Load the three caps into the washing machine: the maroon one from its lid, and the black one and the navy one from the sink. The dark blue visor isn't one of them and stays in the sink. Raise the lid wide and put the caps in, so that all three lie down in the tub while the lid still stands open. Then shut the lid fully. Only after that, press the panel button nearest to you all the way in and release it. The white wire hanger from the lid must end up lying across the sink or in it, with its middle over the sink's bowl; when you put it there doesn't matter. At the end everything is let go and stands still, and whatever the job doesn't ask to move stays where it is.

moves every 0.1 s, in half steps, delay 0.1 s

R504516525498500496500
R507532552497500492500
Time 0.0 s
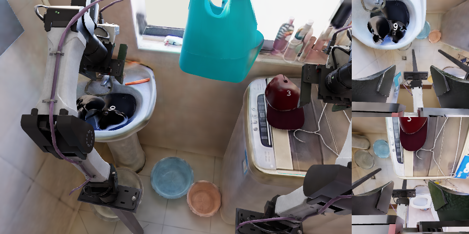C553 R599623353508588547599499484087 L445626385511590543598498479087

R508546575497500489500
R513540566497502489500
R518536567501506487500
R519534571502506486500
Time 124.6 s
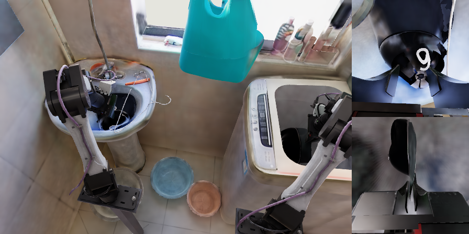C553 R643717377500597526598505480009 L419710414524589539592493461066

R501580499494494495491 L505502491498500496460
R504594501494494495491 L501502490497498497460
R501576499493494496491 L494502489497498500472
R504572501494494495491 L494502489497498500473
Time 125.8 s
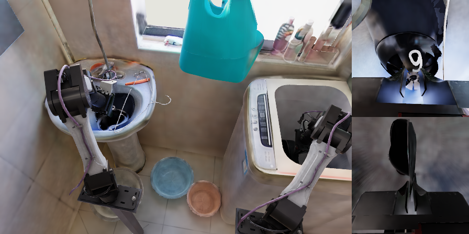C553 R647751381501597525598504480009 L421710414526588540591491460028

R495560493494494497491 L498500496
R494560492493494499491 L498500496
R491558486492494500491 L498500496
R486546482492496500491 L498502496
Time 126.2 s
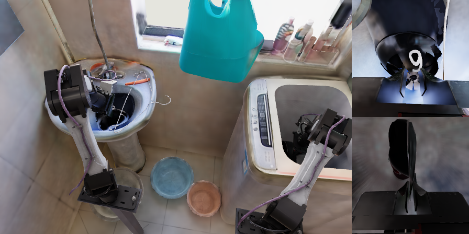C553 R648757384502596527598503480009 L421710414526588540591491460028

R485542478492496500491 L498500496
R483540477489496501491 L498500496
R483544477489496501491 L498500496
R482546475490496502491 L498500496
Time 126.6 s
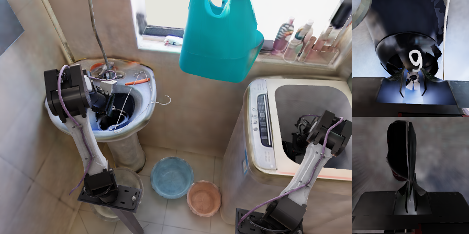C553 R649760384503596527598503480009 L421710414526588540591491461028

R482544473490496502491 L498500496
R480544471487496502491 L498500496
R480540471487496502491 L498500496
R479534470487496502491 L498500496
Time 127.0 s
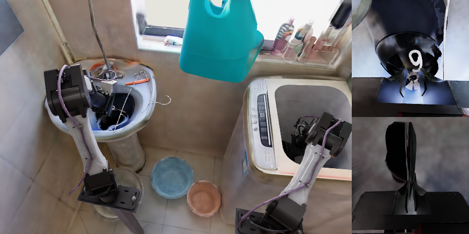C553 R649763385503596528598502480009 L421710414526588540591491461028

R477530469487496502491 L498500496
R477528469486496504491 L498500496
R477528469486496504491
R477528469487496502491 L498500496
R479526470489496503491
